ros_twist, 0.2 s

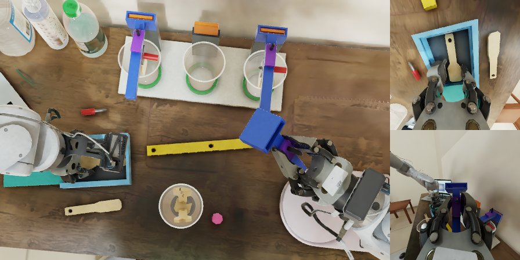R 339 -113 296, 39 85 35, 91 -42 0, 19. L 296 221 17, 2 -31 -95, -100 -1 -1, 31. Camera 227 -1 1007, 16 2 -99, 14 -99 0

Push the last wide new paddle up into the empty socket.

right_twist: {linear: {x: 0.000, y: 0.000, z: 0.000}, angular: {x: 0.00, y: 0.00, z: 0.00}}
right_gripper: {position: 0.000}
left_twist: {linear: {x: 0.000, y: 0.002, z: -0.001}, angular: {x: 0.02, y: -0.01, z: -0.02}}
left_gripper: {position: 0.045}
